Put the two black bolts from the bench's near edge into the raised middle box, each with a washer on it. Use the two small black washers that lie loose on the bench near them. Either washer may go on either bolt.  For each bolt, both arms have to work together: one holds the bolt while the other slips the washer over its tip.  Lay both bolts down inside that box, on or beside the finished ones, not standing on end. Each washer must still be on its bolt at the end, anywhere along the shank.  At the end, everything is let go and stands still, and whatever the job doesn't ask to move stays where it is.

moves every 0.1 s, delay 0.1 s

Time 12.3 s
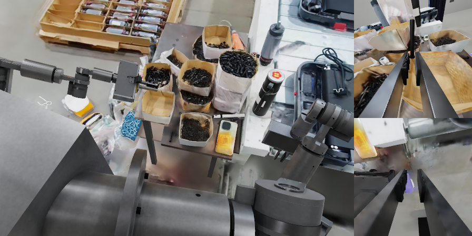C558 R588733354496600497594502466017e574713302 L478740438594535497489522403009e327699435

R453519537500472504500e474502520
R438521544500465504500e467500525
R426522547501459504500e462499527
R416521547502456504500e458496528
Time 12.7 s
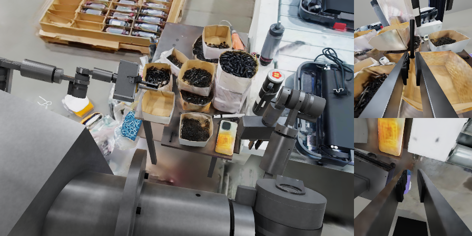C558 R563743372493600495598508518017e561713311 L478740438594535497489522403009e327699435

R410518544503454502500e456493528
R409515540504453501500e456491527
R412512533504455500500e458489525
R418509526504459498500e461487522
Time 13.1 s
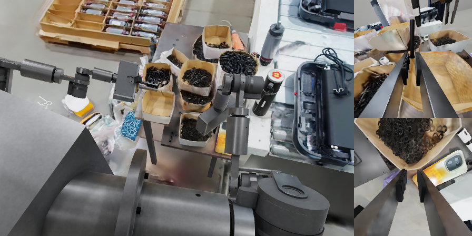C558 R525750390494600496563507577017e544709322 L478740438594535497489522403009e327699435

R428506521504463498500e466487519
R442504515503469498500e472488515
R458503510503478497500e479491510
R476501505502487498500e488495505
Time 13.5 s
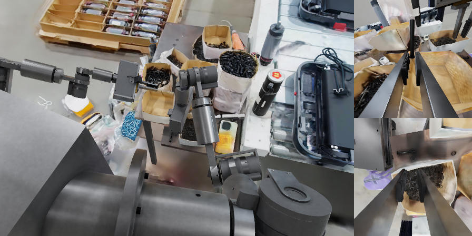C558 R499752397499600500522500597017e532705328 L478740438594535497489522403009e327699435

R492500501500495499500e495498502
hold
hold
hold
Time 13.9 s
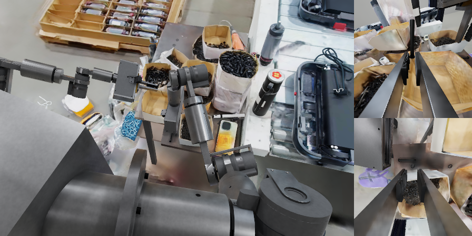C558 R497752397500600500518500598017e530705328 L478740438594535497489522403009e327699435

hold
R500519501e501504495
R500554501e502511486
R502560497e502512484
R502530496e501506491
R500506498
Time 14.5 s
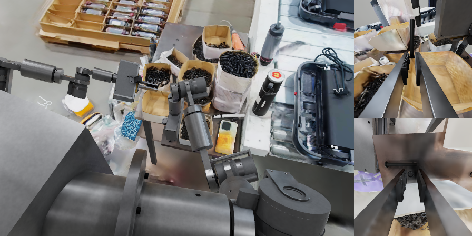C558 R498770397500600500518500598017e530707325 L478740438594535497489522403009e327699435

hold
hold
hold
hold
R500501500
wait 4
R500500500500500500490
R500500500500500500490
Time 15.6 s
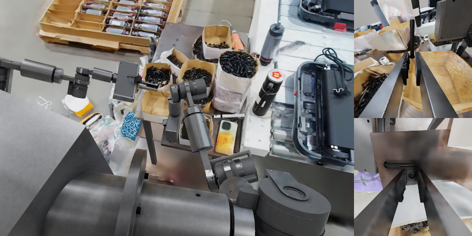C558 R498770397500600500518500598011e530707326 L478740438594535497489522403009e327699435

hold
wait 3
R500462525504503505500e501488516
R501388565510507513500e500462546
R502373567511507514500e500455551
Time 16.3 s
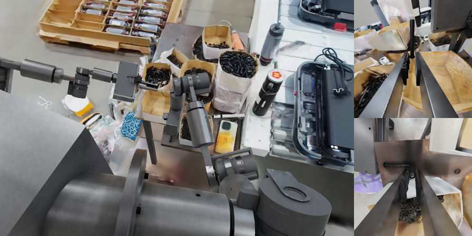C558 R498749409491599506523496597011e531703331 L478740438594535497489522403009e327699435

R501434532507503507500e500476525
R500486507
hold
hold
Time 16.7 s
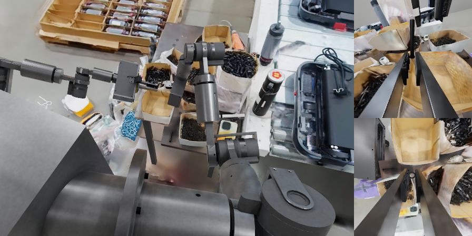C558 R498732417485598512526492596011e530693341 L478740438594535497489522403009e327699435

hold
R490497511502503504500e497496503
R467488535506510514500e491488509
R452479550507514520500e487483513
R461480539505512516500e489485511
R483490516502505507500e496494504
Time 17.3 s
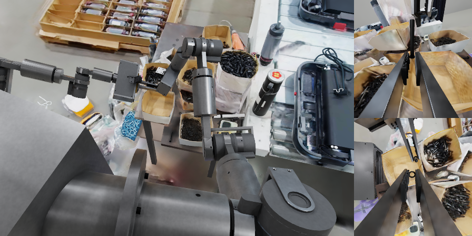C558 R482726434467591525544492589011e527690343 L478740438594535497489522403009e327699435

R497498503
hold
hold
hold
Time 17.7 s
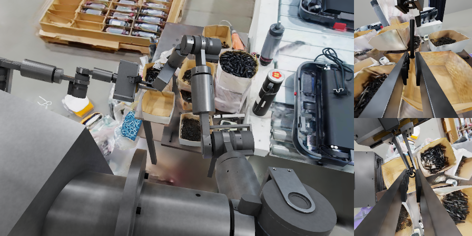C558 R481725434466591525544492589011e526689344 L478740438594535497489522403009e327699435

R500502500e500502499
R500506500e500503498
R499507499e500503497
R499504499e500502498
hold
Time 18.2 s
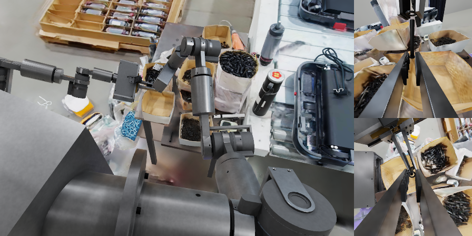C558 R481727434466591525544492589011e526689344 L478740438594535497489522403009e327699435

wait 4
R500501500
R500502500
R499502500
R499503501
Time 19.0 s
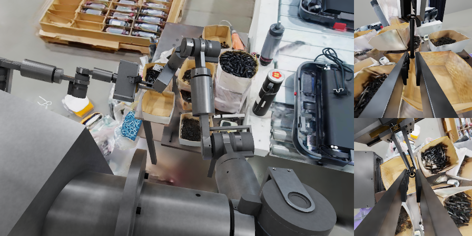C558 R481728434466591525545492589011e526689343 L478740438594535497489522403009e327699435

R499503501
R499503501
R498504501
R498505501
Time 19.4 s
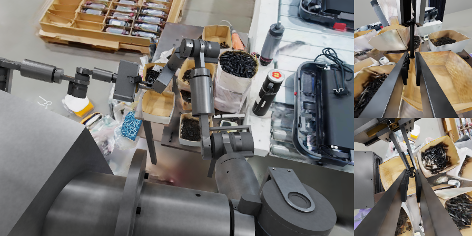C558 R481729435466591525545492589011e526689343 L478740438594535497489522403009e327699435

R498505501
R498505501
R498505501
R499503501500500500507
